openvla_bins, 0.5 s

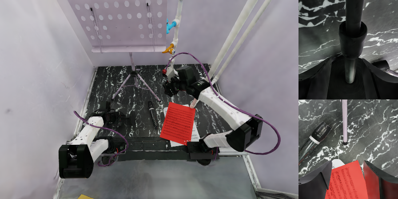R 118 -67 758, -57 -12 81, 60 -73 32, 50. L -189 144 860, 24 22 95, -2 -97 23, 44. Camera 853, -2 -51 -86

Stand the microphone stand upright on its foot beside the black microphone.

128 128 128 128 128 128 148 128 129 129 128 129 128 0
